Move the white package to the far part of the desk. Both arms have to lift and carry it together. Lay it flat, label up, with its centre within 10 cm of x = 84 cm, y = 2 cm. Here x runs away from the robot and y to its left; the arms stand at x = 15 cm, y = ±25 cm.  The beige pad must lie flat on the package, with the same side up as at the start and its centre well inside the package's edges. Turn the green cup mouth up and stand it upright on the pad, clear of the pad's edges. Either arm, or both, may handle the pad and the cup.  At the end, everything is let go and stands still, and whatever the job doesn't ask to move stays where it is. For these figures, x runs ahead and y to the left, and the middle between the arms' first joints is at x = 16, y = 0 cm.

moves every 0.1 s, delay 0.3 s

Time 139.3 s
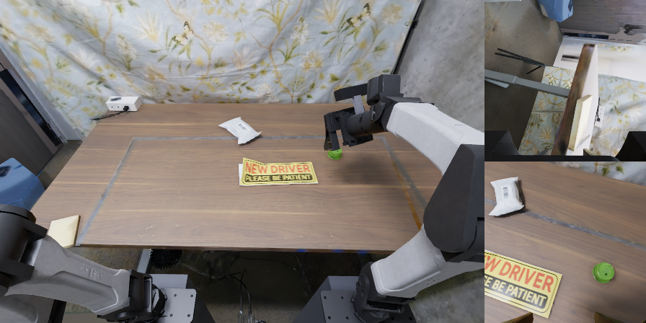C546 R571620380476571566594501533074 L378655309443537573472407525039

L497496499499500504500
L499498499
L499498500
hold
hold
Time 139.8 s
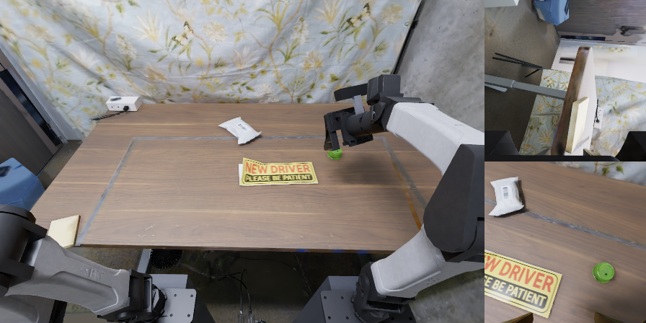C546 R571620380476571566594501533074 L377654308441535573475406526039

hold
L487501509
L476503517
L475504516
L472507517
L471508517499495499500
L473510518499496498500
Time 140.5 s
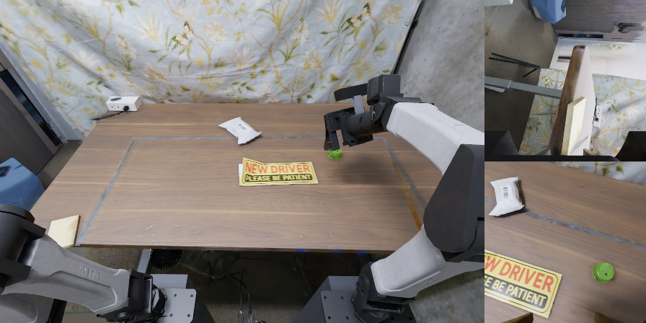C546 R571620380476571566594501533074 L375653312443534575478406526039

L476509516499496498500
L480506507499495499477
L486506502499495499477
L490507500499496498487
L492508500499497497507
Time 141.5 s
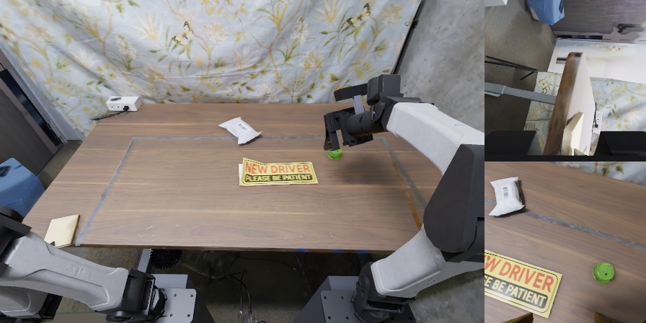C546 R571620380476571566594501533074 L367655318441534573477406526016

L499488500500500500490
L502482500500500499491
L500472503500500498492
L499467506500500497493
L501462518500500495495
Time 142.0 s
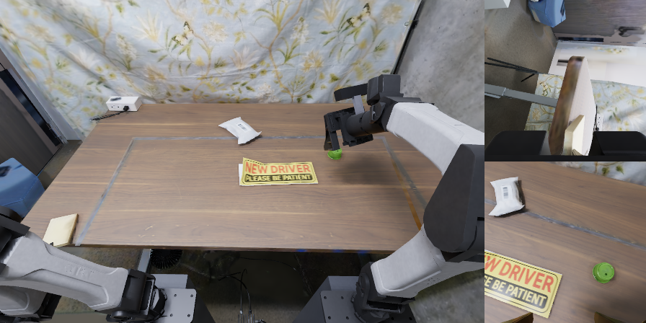C546 R571620380476571566594501533074 L365653318440534573479406526007

L504461528500500494500
L507475523500500493500
L506490510500498492500
L504504498499497491496
L505507496499497492496
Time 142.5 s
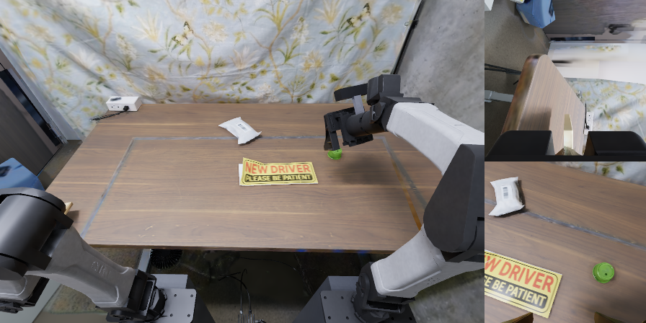C546 R571620380476571566594501533074 L364636327441530575485405526005

L504503497500498494496
L504500497500499496496
L504499498
L503498498
L501499498
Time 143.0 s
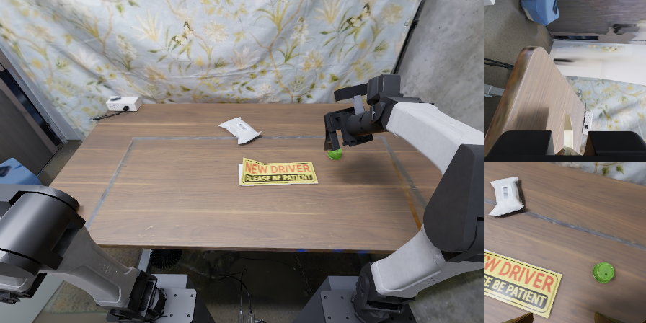C546 R571620380476571566594501533074 L364638327441535573477406527005

hold
hold
hold
hold
hold
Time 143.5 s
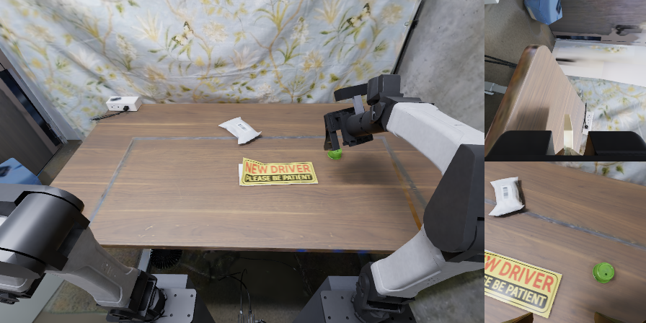C546 R571620380476571566594501533074 L364638326441536572475407527005

L512499511500503501496
L523498522501505501496
L524498522501505500496
L529500527501506500496
L528499526500505501496
L532499529500506501496
L533497531501507502496
L531497531501507501496
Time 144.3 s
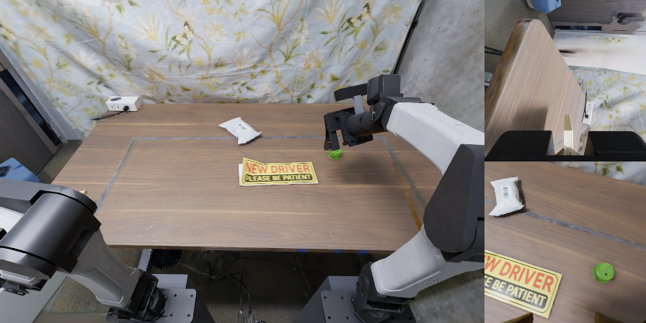C546 R571620380476571566594501533074 L373637334447536577477407528004

L531498531501507501496
L520498521501504502496
L521498521501504502496
L523498523502506502496
L531497530502509502496
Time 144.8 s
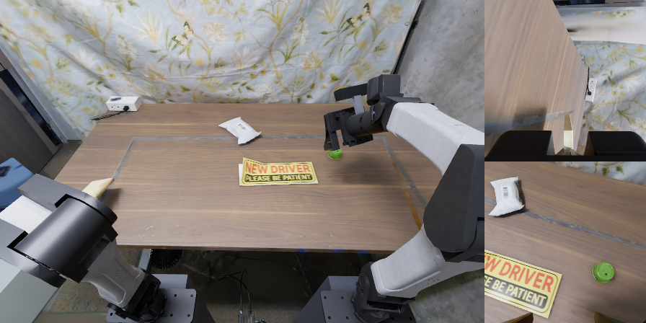C546 R571620380476571566594501533074 L387636346459536584481407531005

L534496532502510502496
L533496531502510502496
L531495530503509502496
L530495531503510502496
L529494533503510502496
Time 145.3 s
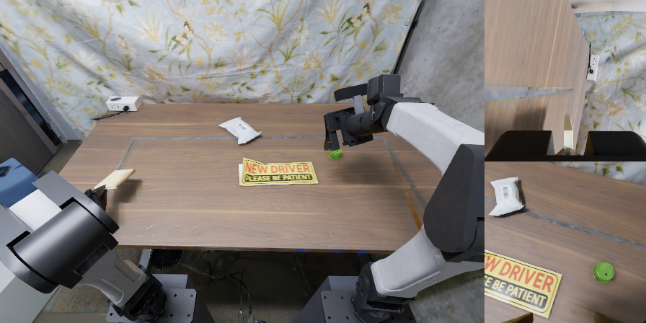C546 R571620380476571566594501533074 L399636357471536589484407533004

L527495533503510502496
L526494535503510502496
L525492537504511503496
L526492537504511502496
L527492537504511502496
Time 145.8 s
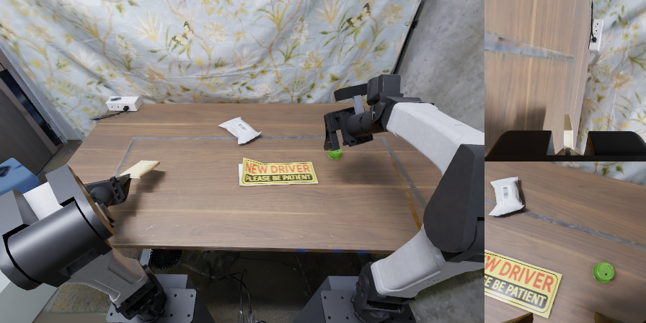C546 R571620380476571566594501533074 L413635368487536592490407535004

L528493536504512502496
L528494535504512502496
L529495536504512501496
L531495536504513501496
L532496535504513501496
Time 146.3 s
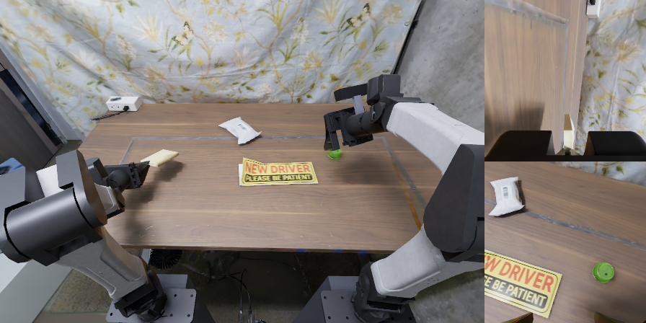C546 R571620380476571566594501533074 L425634380504535594497406535004

L534496535504514501496
L536497534504515500496
L538498533503515500496
L539500532502516500496
L540502531502516500496
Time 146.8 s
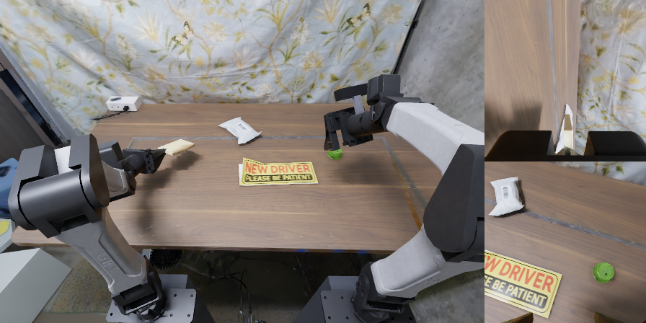C546 R571620380476571566594501533074 L436632393519532593503405532004

L540505530500516499496
L541510528498516499496
L543512527498516499496
L543512527498516500496
L543513527497516500496
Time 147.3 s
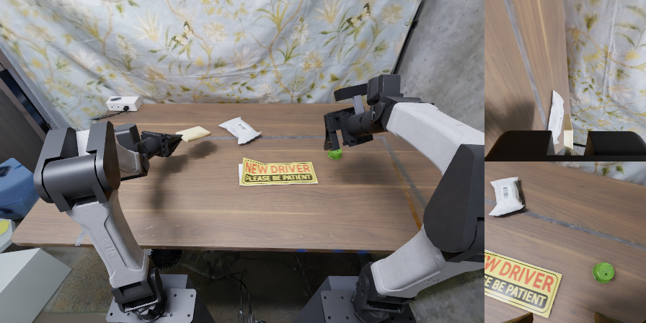C546 R571620380476571566594501533074 L449629407535527590508404526005

L543514527497515500496
L543515527497515500496
L543518526497514500496
L543521525496514501496
L543522525496514501496
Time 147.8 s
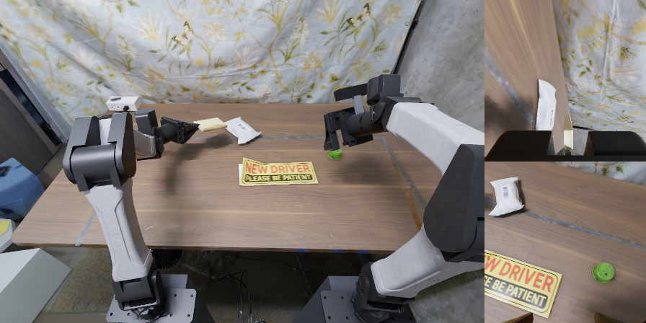C546 R571620380476571566594501533074 L463627420549525583512403522005

L533522515496511501496
L532527514496510500496
L532533514495509500496
L533536519496509501496
L529533511496508501496
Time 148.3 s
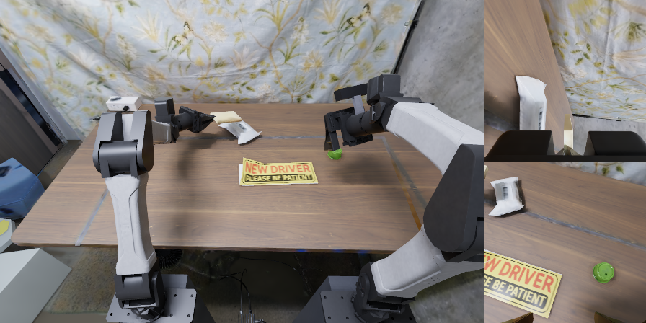C546 R571620380476571566594501533074 L475628430559525577515403520005

L526531507496508501496
L522529506497507500496
L521528509498506500496
L521529506497505500496
L519527502496505501496
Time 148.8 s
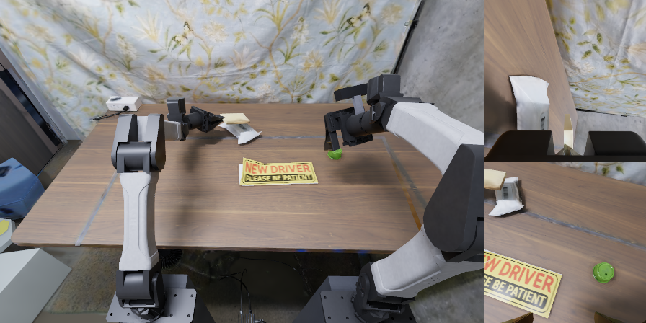C546 R571620380476571566594501533074 L482633437564526573516403520005

L518526500497505501496
L516525501497504501496
L515526502498503500496
L516527501497503500496
L517528501497503500496
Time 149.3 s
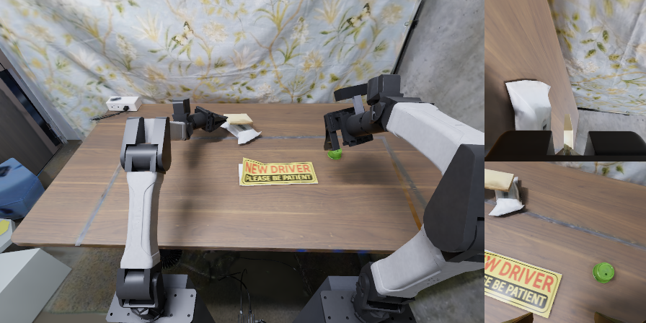C546 R571620380476571566594501533074 L484636440565526571517403520005

L516525501498503501496
L514521501498503501496
L512519500
L510519499
L510521498498502500496
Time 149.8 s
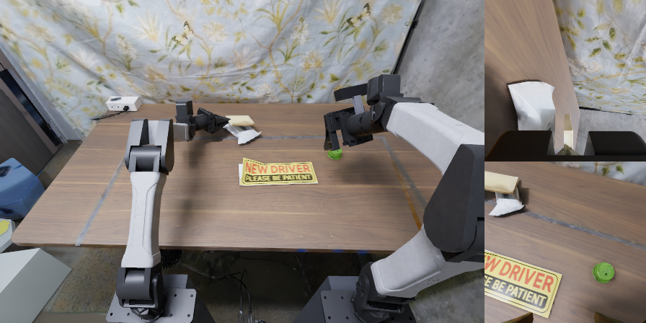C546 R571620380476571566594501533074 L487639441566526570517404520004

L510522498497502500496
L509520498
L507512499
L503501500
hold
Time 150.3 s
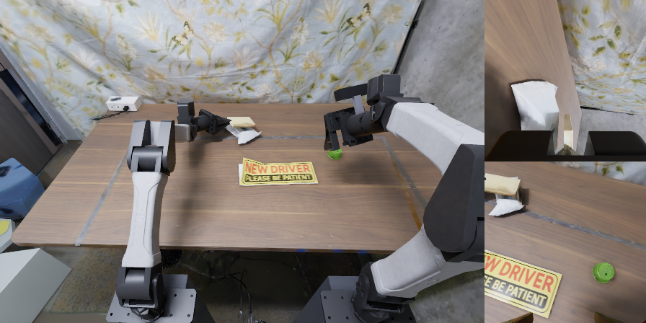C546 R571620380476571566594501533074 L488644441567528569517404522004

hold
hold
R504503502500501500500 L499500500501500500518
R507506504500502501500 L499500500501500500518
R510509505500503501500 L495499500501500500519
R513511507501504500500 L491498500
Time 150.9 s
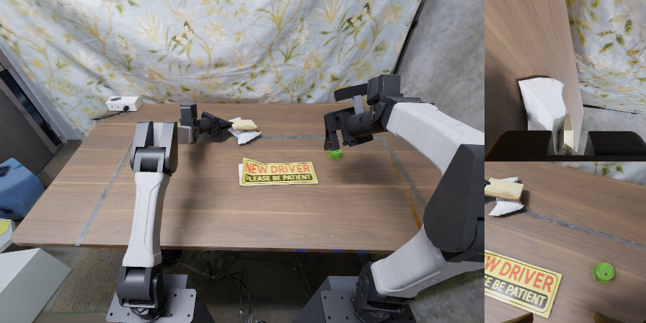C546 R571620380476571566594501533074 L489644441567528568517404522005

R513512509501504500500 L486498500501501499500
R513512511502504500500 L483497499
R515515511502504500500 L477497500501501498500
R516516511503505500500 L473497500
R516517511503506500500 L473483502501499499506
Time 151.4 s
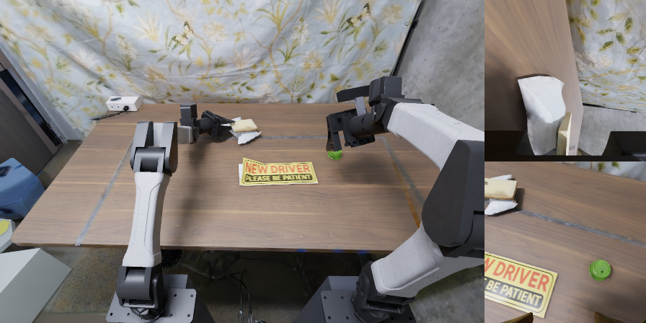C546 R574623382478572566595502530074 L489644440569528567517404522025

R515519511503506501500 L475469502501498499506
R516519512502507501500 L479455490502499502506
R517519512502508501500 L482440477503501504500
R517519512502508500500 L485436466508506514507
R517519512503508500500 L488437461514511522507
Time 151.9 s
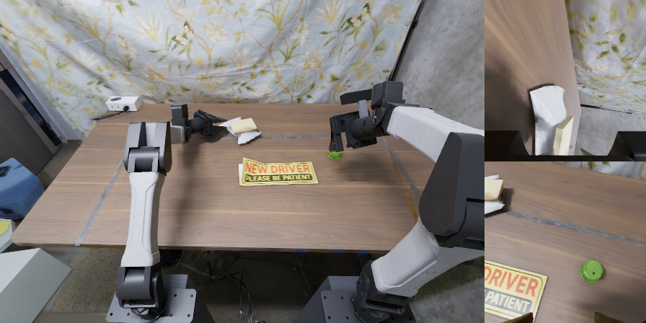C546 R579627385481571568597502526074 L481643441568527568515404523030

R516519511502507500500 L491451461517514528509
R515519511502507500500 L492472458515515532506
R514518511502507500500 L493489458512515534510
R513517511502506500500 L494496458510515535506
R513518510502506500500 L492495459511515536510
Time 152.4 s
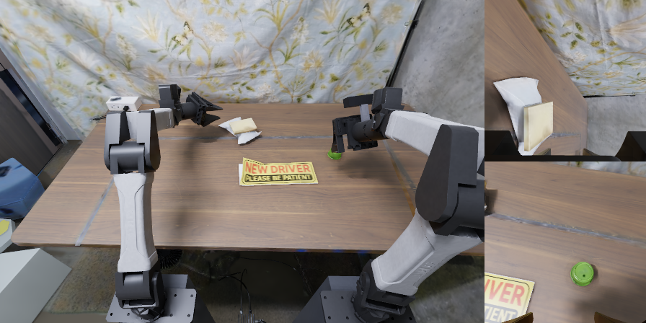C546 R583632389484570570598502520074 L478623431569531565539408503042

R514518510502506500500 L494488461514515536506
R513517509502506500500 L496480462517516537510
R512516509502505500500 L495475463519516537506
R510516509501504500500 L493476462519515537510
R509515508501504500500 L491480461518514538506
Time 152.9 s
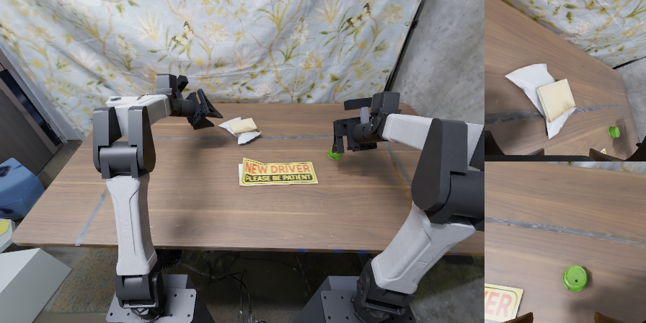C546 R586636393487569571599502517074 L477625419566550557570431480055

R508513509501504500500 L489487458515513538510
R508510510502504500500 L488492456514513538506
R508508511503503499500 L487493455512511534507
R508507513503503499500 L486492455511510531500
R508503511504503499500 L485492468508505522500
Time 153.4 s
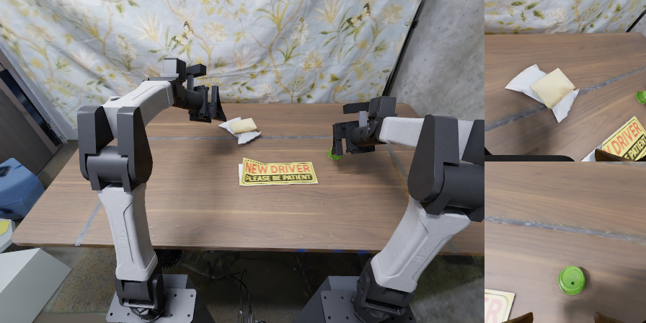C546 R587641394487571570599503516074 L479617408555561557583471451071

R507500510504503499500 L485492480505502514500
R507496510504503499500 L486495488503499509500
R507496509504503499500 L487498489500498506500
R507497508504503499500 L489497488500498505500
R507497508504503499500 L490496488500498504500
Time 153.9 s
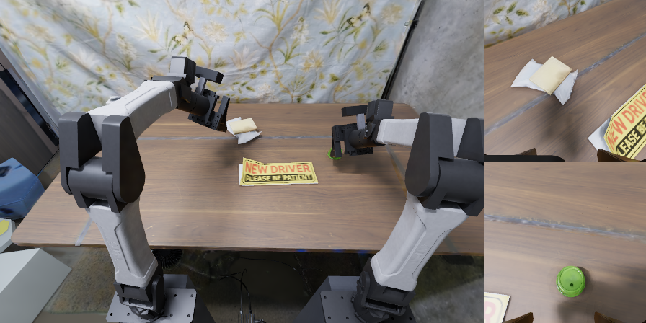C546 R587644395487571569599503515074 L478616400547567558580495441072

R506497507503502499500 L492495489500498503500
R505499505 L495494493
R503500502 L497496497
R502499501
R500498501 L500503499
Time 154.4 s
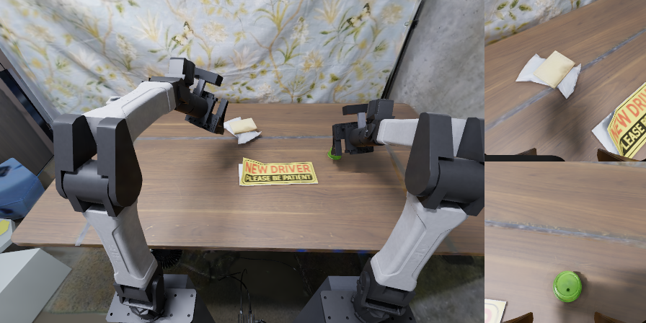C546 R588643397489569572599501514074 L476615397543568559581498442072

R500498501 L500503499
R500498501
R500498501
hold
hold
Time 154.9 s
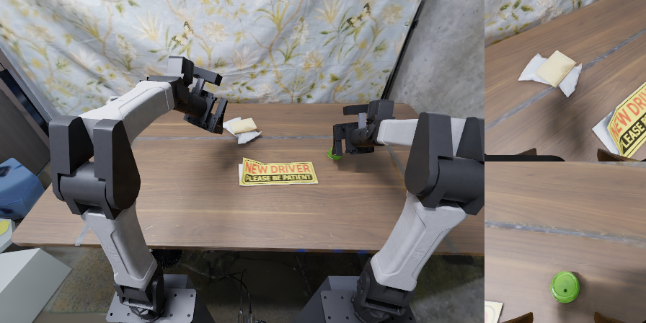C546 R589643397490569572599501513074 L475615397543569559582499442072

R499501498
R499501498
hold
R498509508
R497515516
R496519521
R495517520
R495511517501500500489
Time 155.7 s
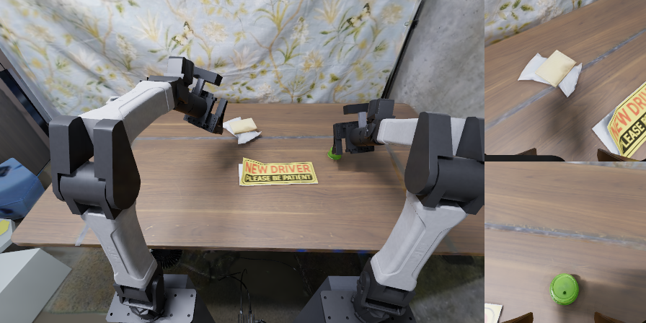C546 R589644399490569572599501513074 L475615397543569559582499442072

R494506517503500500489
R494504516503500500495
R494504514502500500506
R494505512
R493505511
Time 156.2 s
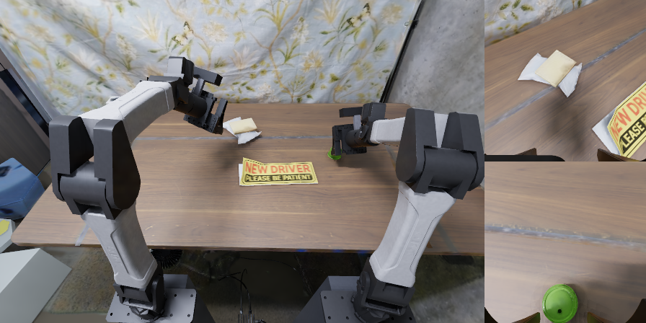C546 R589651405490570571599502512064 L475615397543569559582499442072

R493506511
R493505510
R494503507
R494501505
R495500504
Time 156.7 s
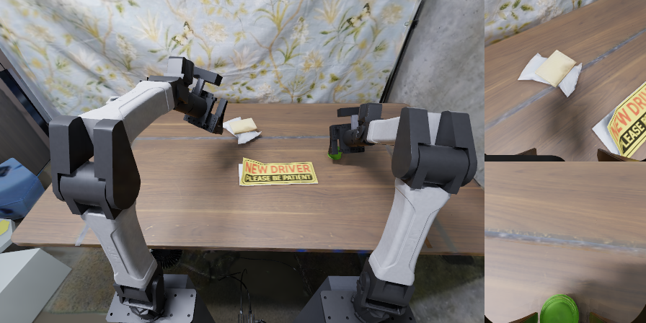C546 R589653408490570571599502512062 L475615397543569559582499442072

R495500504
R494500504
R495500503
R496501502
hold
hold
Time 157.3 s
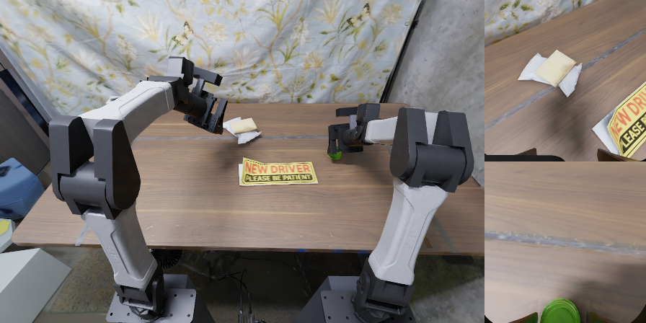C546 R588653409490569572599502512062 L475615397543569559582499442072

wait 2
R501500500500500500495
R501500500500500500495
R501500500500500500489
R501500500500500500489
R501500500500500500489
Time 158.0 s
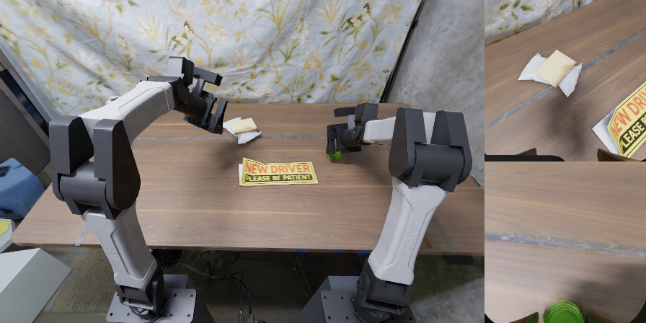C546 R587653409490569572599502512053 L475615397543569559582499442072

R501500500500500500489
R500500500500500500495
R500500499500499500489
R500500499500499500495
R500500500500500500495
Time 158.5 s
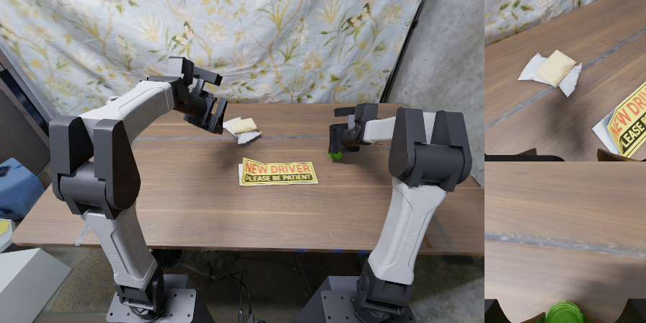C546 R588653409490569572599502512043 L475615397543569559582499442072

R495489499500499500495 L510499495501498494500
R492477498500499500505 L519497489502496488500
R483464494497501504500 L527494485503494482500
R472453488493503508500 L534483486506493478500
R465449483487506516500 L538475490509492474500
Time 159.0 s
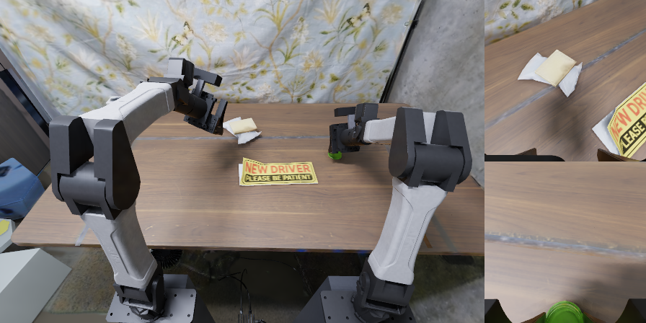C546 R588652410490568572599502512042 L476618395543569558583496444072

R462447478483509522500 L539473492510492471500
R464454474478512527500 L537474493509492470500
R462465468474512532500 L536475495509492469500
R461478464469512534500 L535474495509492469500
R460491462466511536500 L535472495509492468500
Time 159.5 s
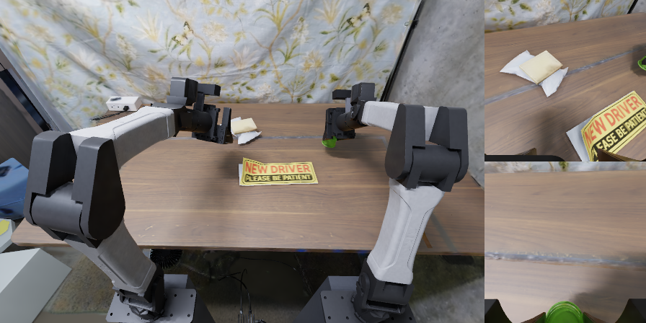C546 R578636412484572568598517505042 L485619387550556566586477454072

R459501460463510537500 L533470495510491468500
R459501459462510538500 L531468496510490469500
R461494462464511538500 L529468497510489469500
R463486465466512538500 L528467498510488469500
R465481468468512537500 L527468498510488469500
